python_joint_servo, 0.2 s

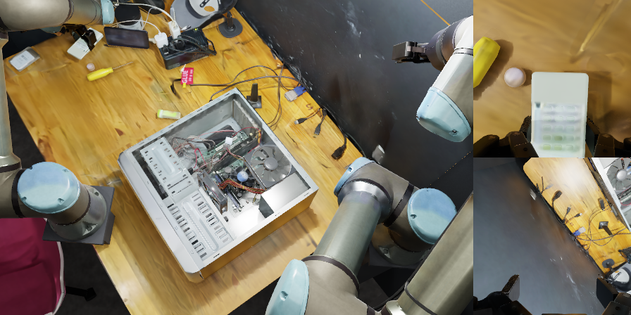R joints 60 -147 114 -84 -76 -26, 256 -349 623, 49 0 -87, 0 100 0, 88. L joints 94 -35 85 -140 -91 32, 683 613 45, 0 0 -100, 45 89 0, 62. Camera -298 -14 1329, 40 2 -92, 7 -100 1
right.servo_j([1.052, -2.559, 1.990, -1.466, -1.333, -0.446])
right.gripper.move(0.088)
left.servo_j([1.648, -0.615, 1.488, -2.441, -1.584, 0.560])
left.gripper.move(0.062)

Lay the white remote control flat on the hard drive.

left.servo_j([1.649, -0.646, 1.492, -2.419, -1.584, 0.560])
left.gripper.move(0.050)
